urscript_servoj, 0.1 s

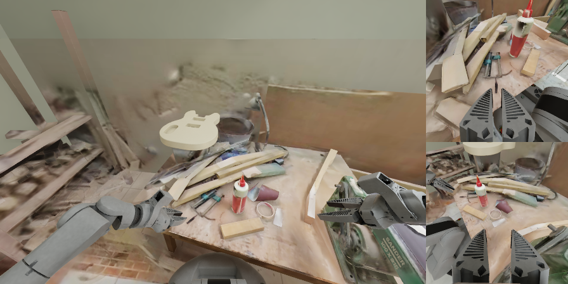R joints -154 -64 67 -122 50 -31 36, 225 -384 233, 48 39 -79, 63 -78 0, 71. L joints 91 43 3 -126 -13 50 -33, 286 163 87, 45 -46 -77, -72 -69 0, 26. Base. Camera -111 25 740, 84 0 -55, 0 -100 0
servoj([-2.6801, -1.1086, 1.1609, -2.1356, 0.8665, -0.5411, 0.6250]) # right
rq_move(105) # right
servoj([1.5964, 0.7426, 0.0520, -2.1998, -0.2256, 0.8738, -0.5757]) # left
rq_move(201) # left
set_base([0.000, 0.000, 0.0000])

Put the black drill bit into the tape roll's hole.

rq_move(103) # right
servoj([1.5716, 0.7342, 0.0868, -2.1720, -0.2148, 0.8648, -0.5673]) # left
set_base([0.000, 0.000, -0.0005])
